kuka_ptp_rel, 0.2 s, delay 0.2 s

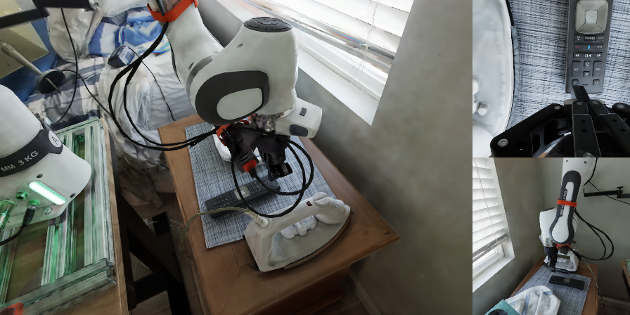R joints -31 34 7 -135 -25 168 1, 448 -161 71, -2 0 -100, 2 100 0, 0. Camera 280 -492 557, 17 65 -74, 91 -40 -14

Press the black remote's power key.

PTP_REL {A1 0.50, A2 1.11, A3 -0.53, A4 0.53, A5 -0.04, A6 0.64, A7 0.11}
